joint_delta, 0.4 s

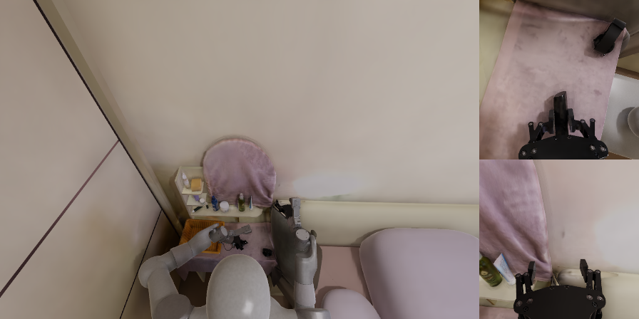R joints 10 7 3 -118 8 52 9, 566 -217 330, 96 16 -24, 16 -99 -1, 71. L joints -54 34 81 -85 -39 41 -25, 437 30 41, 18 -48 -86, -94 -34 0, 22. Camera -48 -10 1288, 70 5 -71, 4 -100 -3

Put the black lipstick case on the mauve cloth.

L514486510528508478503478
